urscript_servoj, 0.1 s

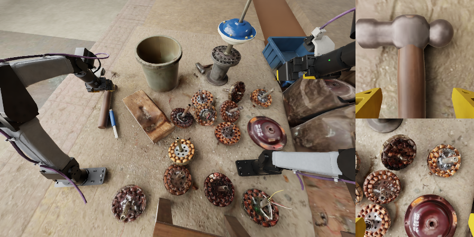R joints -12 78 98 -83 -5 -12, 277 -445 315, 46 -1 -89, 1 -100 1, 93. L joints -4 117 87 -44 -2 -8, 448 375 69, 29 2 -96, 8 -100 1, 64. Camera -33 -5 617, 45 -5 -89, -5 -100 3
servoj([-0.2138, 1.3580, 1.7083, -1.4538, -0.0919, -0.2106]) # right
rq_move(0) # right
servoj([-0.0693, 2.0341, 1.5181, -0.7644, -0.0359, -0.1432]) # left
rq_move(78) # left

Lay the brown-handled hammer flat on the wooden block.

servoj([-0.0693, 2.0285, 1.5107, -0.7800, -0.0428, -0.1361]) # left
rq_move(77) # left
